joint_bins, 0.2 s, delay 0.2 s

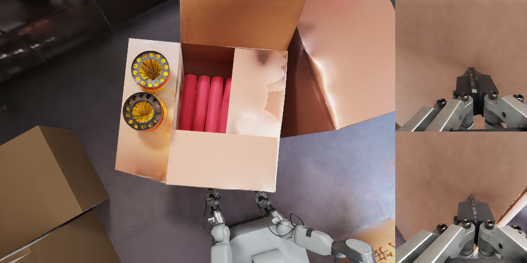R joints -49 70 -55 58 23 22 46, 421 -10 416, 90 28 -34, 39 -86 32, 0. L joints 63 -69 2 -57 -56 -26 0, 507 243 420, 92 -5 -39, 12 -91 39, 0. Camera 723 268 1794, 8 -2 -100, -24 -97 0

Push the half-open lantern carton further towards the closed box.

128 127 128 129 129 128 127 0 128 128 128 128 128 128 128 0
